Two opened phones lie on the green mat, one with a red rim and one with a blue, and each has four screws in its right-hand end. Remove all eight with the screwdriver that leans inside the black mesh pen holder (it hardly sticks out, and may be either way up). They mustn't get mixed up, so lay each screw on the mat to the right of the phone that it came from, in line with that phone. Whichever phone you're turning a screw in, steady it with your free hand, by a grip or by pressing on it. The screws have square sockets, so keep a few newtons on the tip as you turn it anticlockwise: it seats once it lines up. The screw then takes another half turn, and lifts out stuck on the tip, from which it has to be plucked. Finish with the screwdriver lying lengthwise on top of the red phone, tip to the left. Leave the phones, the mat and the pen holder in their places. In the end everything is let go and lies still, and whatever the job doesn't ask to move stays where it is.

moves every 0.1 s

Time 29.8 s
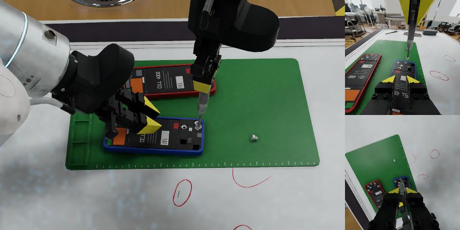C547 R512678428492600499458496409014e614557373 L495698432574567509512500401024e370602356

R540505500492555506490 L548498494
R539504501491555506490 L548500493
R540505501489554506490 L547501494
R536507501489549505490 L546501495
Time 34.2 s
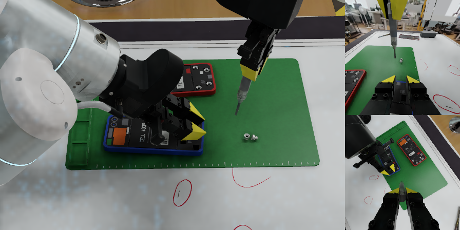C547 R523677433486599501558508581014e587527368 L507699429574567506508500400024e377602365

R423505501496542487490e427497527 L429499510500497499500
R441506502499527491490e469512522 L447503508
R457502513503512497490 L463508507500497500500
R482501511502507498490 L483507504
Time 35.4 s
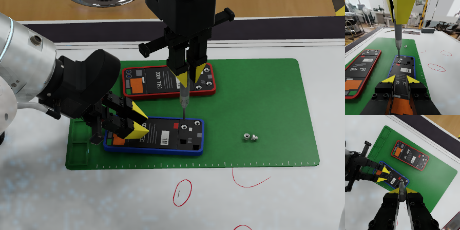C547 R502680434499600502585500553014e573531378 L488701431574567508510500401024e367602352

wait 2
R500503500 L500502499
R500506500500501500490 L500504499
R500510499e513514508 L499505498
R501513500499501500490e517519510 L498506498
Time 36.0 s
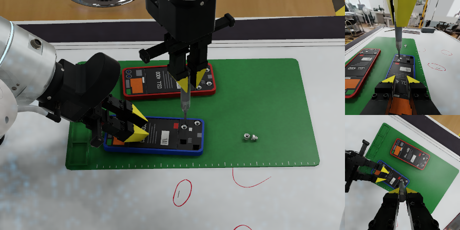C547 R502683433500600501585500552014e575534379 L487702431574567507510500401024e367603352

R499512500 L498504499
R502510500500499500490 L498502499
R502506498500489500490e519515504 L498502499
R502505496500481500490e526519504 L498502499
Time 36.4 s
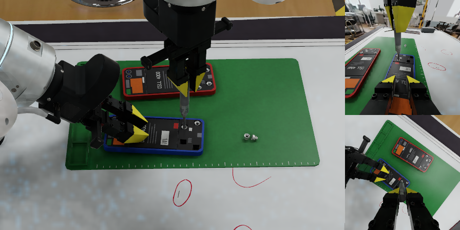C547 R502685434499600502579500561014e580539382 L487702431574566508510500401024e367603351

R501505497499476500490 L498502499
R501505497499471499490 L498502499
R502505497499460499490 L498502499
R502504497499450499490e519516502 L499502499
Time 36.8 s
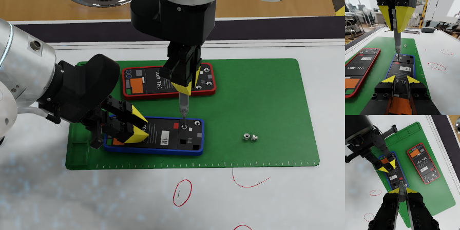C547 R502685434498600501535500594014e587544382 L487702430574567508510500401024e367603351

R503504497500448500490e518517502 L499502499
R503504498500446500490 L498502499
R504504498500446499490 L498502499
R503504499499446499490 L499502499
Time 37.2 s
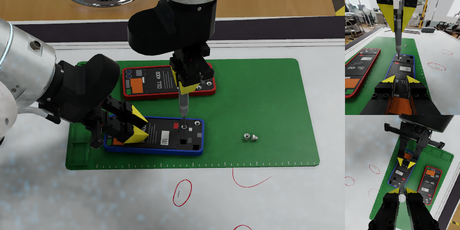C547 R502685433498600500452499588014e594550383 L487702431574567508510500401024e367603351

R503504500500446499490 L499502499
R503503501500446499490 L498502499
R502503501500446499490 L499502499
R502503502500446499490 L499502499
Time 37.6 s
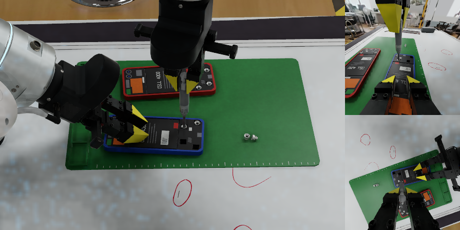C547 R503685433499600499402500522014e597555384 L487702431574567508510500401024e367603351

R501502501500445500490 L499502499
R500502500500446500490 L499502499
R500502500500446500490e501505502 L499502499
R500502499500446500490e501504502 L499502499
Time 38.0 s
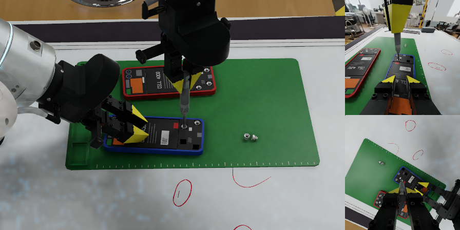C547 R503685434500600499420499440014e599558384 L487702431574567508510500401024e367603351

R500502498500446499490 L499502499
R500502498500445499490 L499502499
R501502499500445499490 L499502499
R501502499500446500490 L499502499
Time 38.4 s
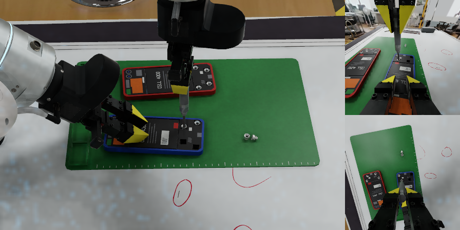C547 R502685434501600500493500400014e601561384 L487702431574567508510500401024e367603351

R501501499500458500490 L499502499
R502501500500470499490 L499502499
R502497500500484499490 L499502499
R501494501500497500490 L499502499
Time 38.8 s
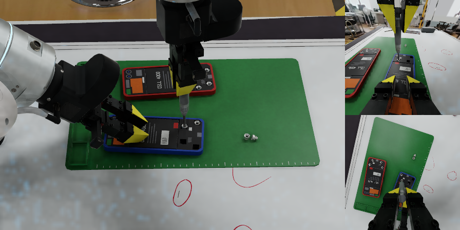C547 R502684434501600500530500405014e602562384 L487702431574567508510500401024e367603351

R501489501 L499498500
R501485500 L500495500
R505486499500513502490 L503489500
R510489498500525504490 L507483500
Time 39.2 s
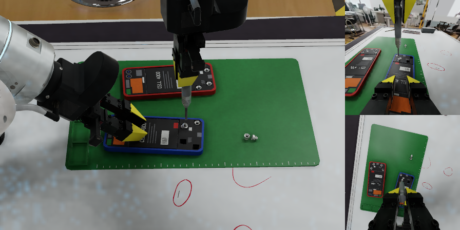C547 R504680434499600500516500401014e605561382 L487701431574567508511499401024e368601352

R521495496498540506490 L519486499
R528500494496552507490 L530492498
R534504493494554506490e523489476 L539496495
R533504492493554506490e521488476 L541499494
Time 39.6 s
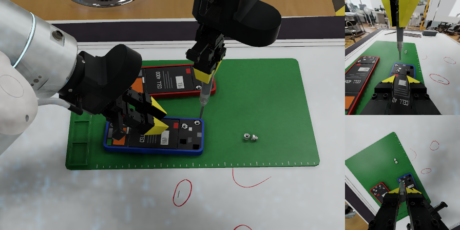C547 R513679433488599499443492418014e614559374 L497698431574567509512500401024e371601358

R534505491491554505490 L541500494
R534505491489554506490 L541501494
R531506492489550505490 L539501495
R529508492489545504490 L539501495
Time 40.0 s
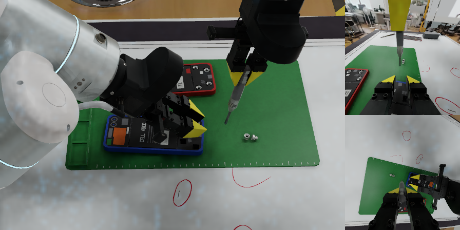C547 R524680431478598497404478485014e621556366 L512698430574567508512500401024e379603368

R517511493493526503490 L534505497
R509514495497509501490 L530509498
R501509496498503501490 L523513500
R500503499 L518514500
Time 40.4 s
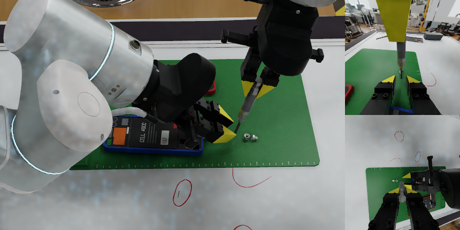C547 R528684430476597496403476502014e623557364 L523702429574567508510500401024e387606375

L510510500
L504505500
L502501500
L502499500
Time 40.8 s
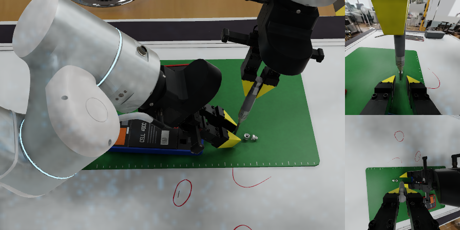C547 R528684430476597496403476502014e623557364 L524704429574567508510500401024e389608376

L502499500
L502499500
L502499500
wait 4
R501495500 L495494500
R502491500500502500490 L489489499
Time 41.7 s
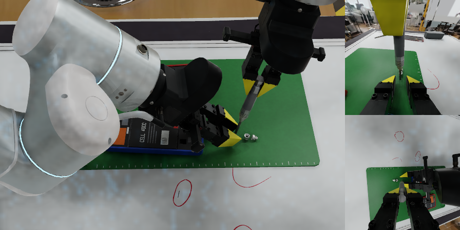C547 R528683430476597496403476503014e623556363 L523703429574567507510500401024e387607375

R502486500496519499490 L471486500
R502484498492534499490 L458485500
R498486499490543498490 L440490505
R495490498488550497490 L432493507
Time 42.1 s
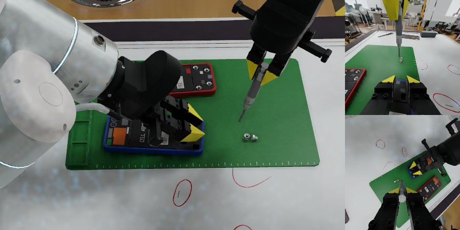C547 R530678431476597497421482559014e618548362 L506699428574567506508500400024e376602364

R483496498488552495490 L435499508
R473501497489552492490 L444502508
R465504496490550491490 L467504505
R464505496492549492490 L482506505
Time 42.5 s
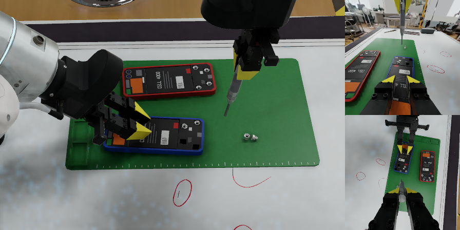C547 R521677433484599499493500600014e598535368 L488700430574567507510500400024e368601352

R465505497494550492490 L495503501
R465504496494551492490 L498502500
R464504496496550493490e446489511
R464504498498550493490e461498511
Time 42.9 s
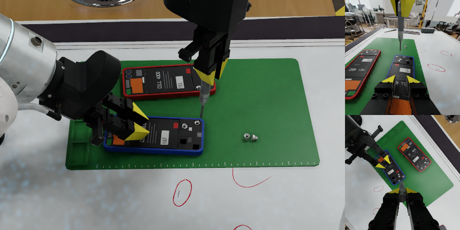C547 R509679432496600500570503572014e575527374 L488701431574567508510500401024e367602352

R472505500500534495490
R480506503501518498490
R491506500500508499490e505510508
R497504499e514511506
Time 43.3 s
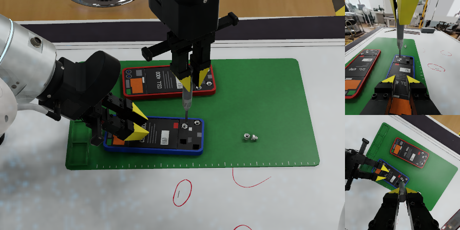C547 R503681432500600501586500551014e570529377 L488701431574567508510500401024e367602352

R497500502
hold
hold
R500502498
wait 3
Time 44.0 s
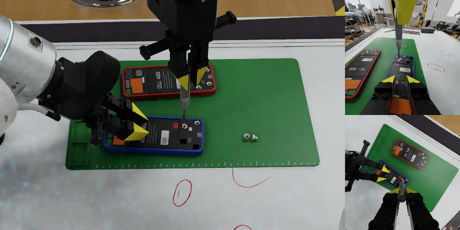C547 R503681433499600501586500551014e573531377 L488701431574567508510500401024e367602352

hold
R501497500 L500498500
R501494500 L500497500
R514487500500492502490e536503491 L500494500
R526482499500485504490e557506485 L500492500
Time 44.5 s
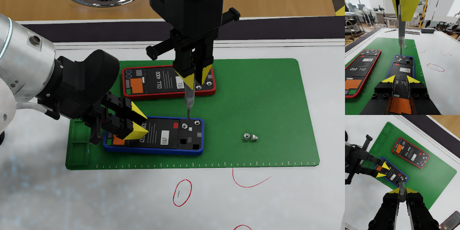C547 R506678432498600500580501560014e581531375 L487700431574567508510500401024e367601351

R547480502501479506490 L501491500
R563483501501472506490 L501490500
R572486496501472506490 L504492500501502505500
R573486496502472507490 L507494501502503509500
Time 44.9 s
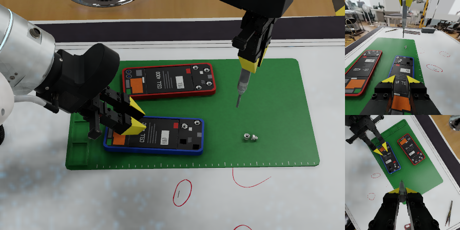C547 R529671432489599500545505589014e608535361 L487698431571570508510501401024e370594355

R572485496502471508490 L517497501504508519500
R572485498503472508490 L524501501504511527500
R562486501504478507490 L531502502504514530500
R535491503503492503490 L526502500503511519500
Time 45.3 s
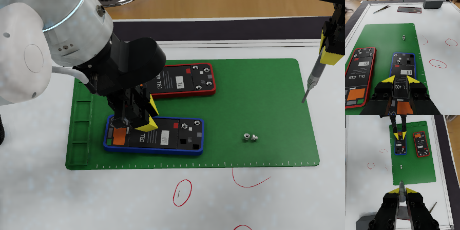C547 R553666430481598497507504600014e629543343 L493699432544590504498506400024e391568374

R528492502503492503490e514505478 L524501503503511518500
R516495499502491502490 L512503502501507515500
R513497501501499501490 L523500507502511519500
R505498501500498501490 L524503505500512526500
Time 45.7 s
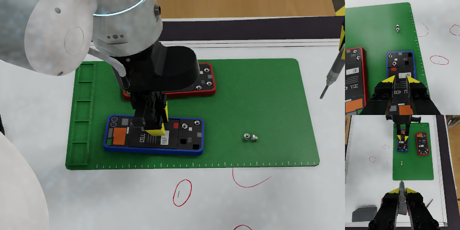C547 R559665430479598497498502600014e632544338 L495703431515599499485501401024e412556383

R503499501 L530497510502512520500
R502498502 L531493511502509510500
L516496506501504504500
L509498504
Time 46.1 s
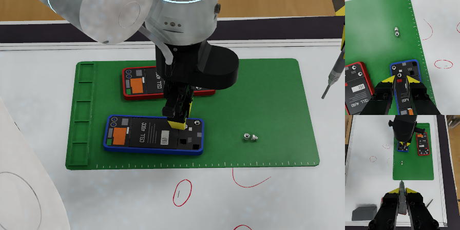C547 R560665430479598497498502600014e632544337 L503701433501600500475500403024e426552387

L502500501
hold
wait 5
L500502500
L500504500
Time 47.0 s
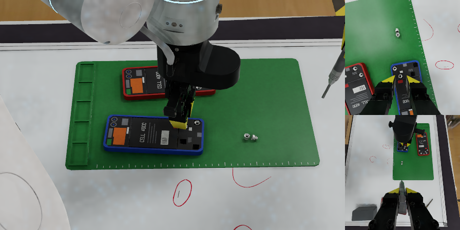C547 R560664430478598497498502600014e632544337 L503702434501600500475500403024e427553388

L499507500
L498509500e496510503
L498508500e494509503
L499504500
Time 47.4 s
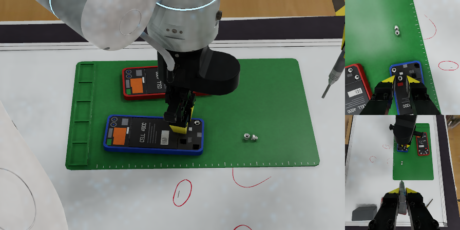C547 R560664430478598497498502600014e632544337 L503704434501600500475500403024e426555389

L499502500500499501482
L499501500500500501482
L499501500500501500492
L498501499
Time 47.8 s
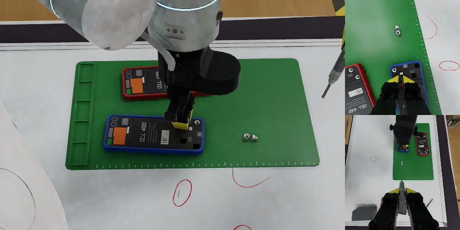C547 R560664430478598497498502600014e632544337 L503704434500600501475501403008e426555389

L498501499
L498501499
L498501499
L498500499
L499495499
L499491499
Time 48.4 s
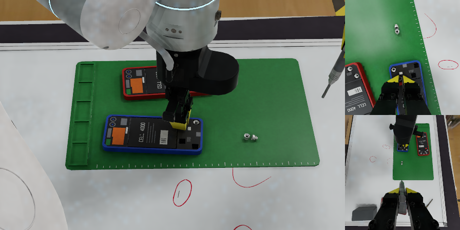C547 R560664430478598497498502600014e632544337 L502704433500600500475500403008e426555388

L501487500
L502486501
L503490501
L503495501
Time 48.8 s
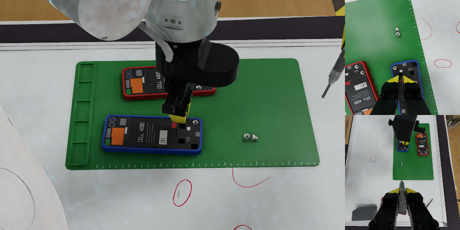C547 R560664430478598497498502600014e632544337 L502700434500600500475500403008e424553387

L502498500e495503500
L501498500e495503500
L502498501
hold
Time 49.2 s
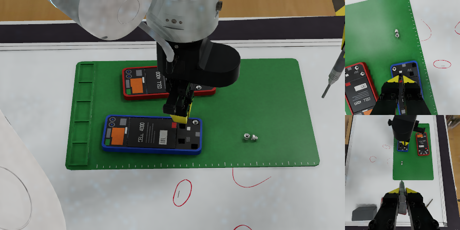C547 R560664430478598497498502600014e632544337 L503700433500600500475500403008e423554387

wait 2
L514499498
L528499494
L548500490
L558502487
